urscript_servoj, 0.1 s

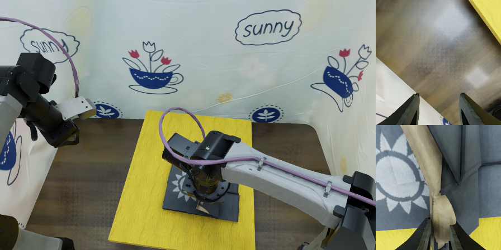R joints 59 96 84 -75 5 75, 172 -50 170, 10 0 -99, -27 -96 -3, 15. L joints 1 85 96 -89 4 47, 275 304 273, 20 -7 -98, -71 -70 -10, 36. Camera -82 -17 807, 60 2 -80, 4 -100 0
servoj([1.0310, 1.6691, 1.4642, -1.3107, 0.0890, 1.3031]) # right
rq_move(213) # right
servoj([0.0232, 1.4796, 1.6738, -1.5591, 0.0747, 0.8148]) # left
rq_move(152) # left

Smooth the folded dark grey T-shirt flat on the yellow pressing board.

servoj([0.9488, 1.4560, 1.2980, -1.1987, -0.0069, 1.1815]) # right
rq_move(255) # right
